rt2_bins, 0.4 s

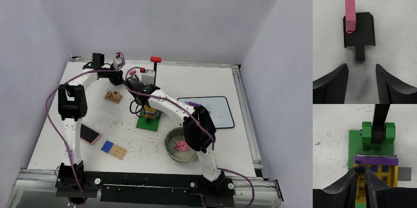R 400 9 134, 74 -10 -67, -14 -99 -1, 9. L 582 174 52, 42 -71 -56, -86 -52 1, 40. Camera -152 -48 935, 54 1 -84, 3 -100 1

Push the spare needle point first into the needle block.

0 128 128 128 128 127 129 188 128 128 128 128 128 128 144
